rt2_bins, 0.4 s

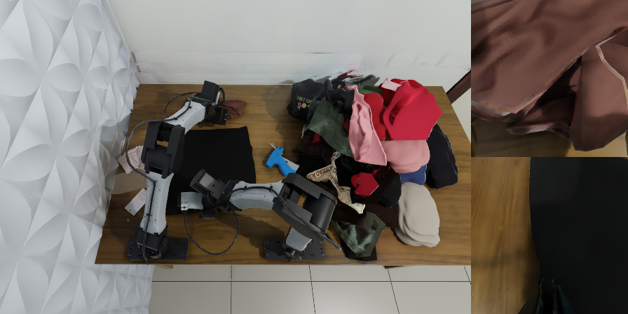R 138 107 39, 5 55 -83, 99 10 12, 9. L 538 71 40, 49 -6 -87, -17 -99 -3, 98. Camera -130 -20 935, 47 -1 -88, 0 -100 1

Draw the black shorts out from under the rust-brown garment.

0 127 128 128 128 128 128 255 128 128 128 128 128 128 0
